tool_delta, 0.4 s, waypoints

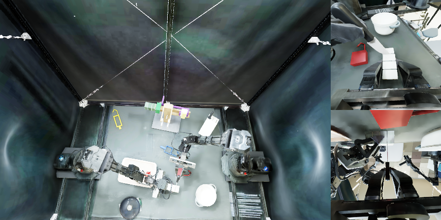R 104 1112 110, -25 31 -92, 97 1 -26, 10. L 75 1206 66, 84 50 -22, -25 0 -97, 36. Camera 1227, 3 90 44, 100 -3 0

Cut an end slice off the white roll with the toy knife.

R501510500500500500490 L500501500501500501496
